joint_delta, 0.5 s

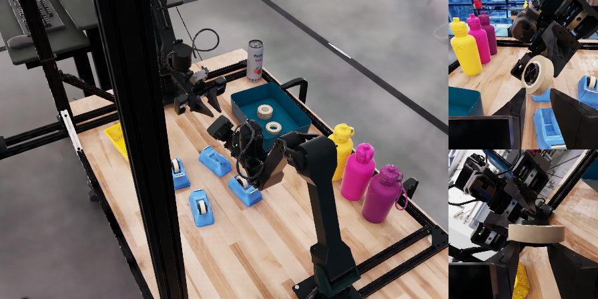R joints 1 117 48 64 4 55, 5 66 151, 5 100 -8, 57 -10 -81, 25. L joints -4 66 13 38 -13 -2, 13 120 162, 15 -96 -25, -99 -16 0, 25. Camera -449 -754 981, 35 62 -70, 87 -49 0

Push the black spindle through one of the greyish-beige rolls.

R541500512475629835489 L502529481569502506499
